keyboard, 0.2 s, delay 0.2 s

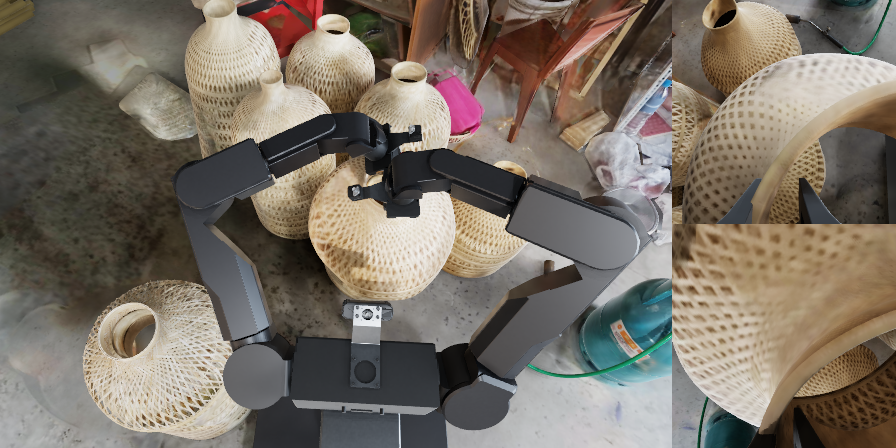R 131 742 479, 0 97 22, -3 -22 97, 8. L 146 733 592, 62 76 16, 2 19 -98, 18. Camera 1683, 0 86 51, 100 0 0

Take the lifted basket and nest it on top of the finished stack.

R> z48 L> a1 f1 w1 x18
